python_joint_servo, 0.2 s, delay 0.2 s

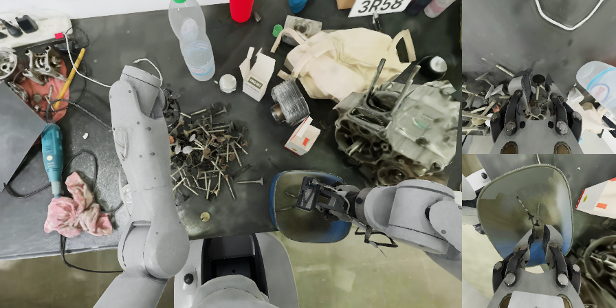R joints 15 5 -19 -138 -12 -20 62, 260 -243 132, 14 35 -93, 91 -42 -2, 17. L joints 34 -115 -113 -58 107 57 -76, 581 143 51, 26 -2 -97, 86 -45 24, 23. Camera 289 -30 755, 17 -1 -99, -10 -99 -1
right.servo_j([0.262, 0.094, -0.324, -2.416, -0.208, -0.353, 1.079])
right.gripper.move(0.017)
left.servo_j([0.595, -1.999, -1.968, -1.008, 1.867, 0.999, -1.335])
left.gripper.move(0.023)

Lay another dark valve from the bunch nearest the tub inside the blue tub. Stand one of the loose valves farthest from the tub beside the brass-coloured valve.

right.servo_j([0.260, -0.006, -0.329, -2.407, -0.272, -0.290, 0.937])
right.gripper.move(0.034)
left.servo_j([0.649, -1.992, -1.985, -1.131, 1.785, 0.862, -1.361])
left.gripper.move(0.000)
